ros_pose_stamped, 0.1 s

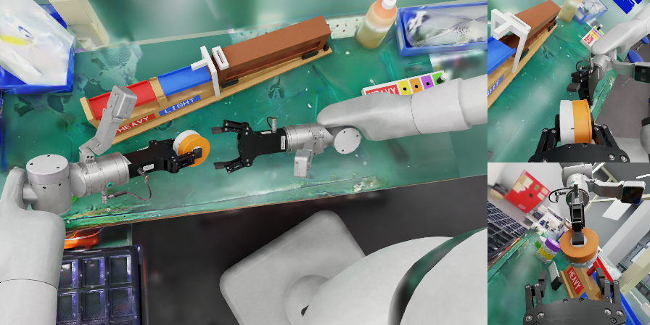R 405 46 115, 37 92 15, 66 -37 65, 70. L 426 103 152, -9 -85 -51, -82 -23 52, 36. Camera 192 124 948, 19 -12 -97, -53 -85 0
right_pose: {position: {x: 0.4051, y: 0.0464, z: 0.1147}, orientation: {x: -0.376, y: -0.531, z: -0.739, w: 0.177}}
right_gripper: {position: 0.0699}
left_pose: {position: {x: 0.4260, y: 0.1028, z: 0.1517}, orientation: {x: 0.760, y: -0.423, z: 0.195, w: 0.453}}
left_gripper: {position: 0.0358}

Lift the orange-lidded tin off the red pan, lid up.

right_pose: {position: {x: 0.4051, y: 0.0465, z: 0.1147}, orientation: {x: -0.376, y: -0.530, z: -0.739, w: 0.177}}
right_gripper: {position: 0.0706}
left_pose: {position: {x: 0.4190, y: 0.1001, z: 0.1503}, orientation: {x: 0.763, y: -0.402, z: 0.195, w: 0.467}}
left_gripper: {position: 0.0226}
